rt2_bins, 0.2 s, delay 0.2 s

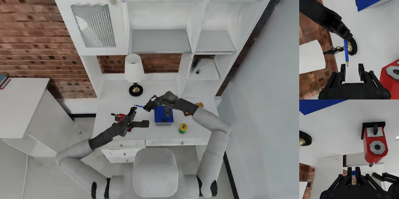R 522 36 198, 20 61 -76, -95 32 0, 7. L 492 102 216, 80 -28 -53, -51 17 -85, 27. Camera -96 25 1195, 57 -2 -82, -2 -100 1

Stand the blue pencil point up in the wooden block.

0 128 128 128 128 128 128 255 126 124 129 128 126 128 156
